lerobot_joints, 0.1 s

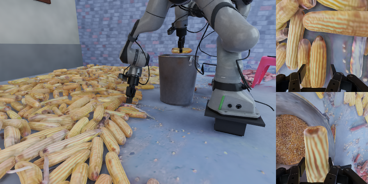R joints 13 -15 31 -130 -6 103 43, 318 -73 390, -1 -34 -94, 2 -94 34, 52. L joints 17 36 -18 -122 62 141 -64, 539 378 70, 3 40 -92, 20 -90 -39, 58. Camera 55 1175 429, 44 -85 -30, -89 -46 0
{"right_j1.pos": 13.2, "right_j2.pos": -15.0, "right_j3.pos": 31.4, "right_j4.pos": -130.4, "right_j5.pos": -6.3, "right_j6.pos": 103.1, "right_j7.pos": 43.3, "right_grip.pos": 58, "left_j1.pos": 17.3, "left_j2.pos": 35.8, "left_j3.pos": -18.2, "left_j4.pos": -121.7, "left_j5.pos": 62.1, "left_j6.pos": 140.6, "left_j7.pos": -64.5, "left_grip.pos": 66}

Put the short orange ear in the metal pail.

{"right_j1.pos": 12.9, "right_j2.pos": -11.1, "right_j3.pos": 33.3, "right_j4.pos": -134.6, "right_j5.pos": -8.2, "right_j6.pos": 110.7, "right_j7.pos": 48.6, "right_grip.pos": 12, "left_j1.pos": 16.7, "left_j2.pos": 39.7, "left_j3.pos": -16.4, "left_j4.pos": -119.2, "left_j5.pos": 64.4, "left_j6.pos": 141.8, "left_j7.pos": -65.6, "left_grip.pos": 66}
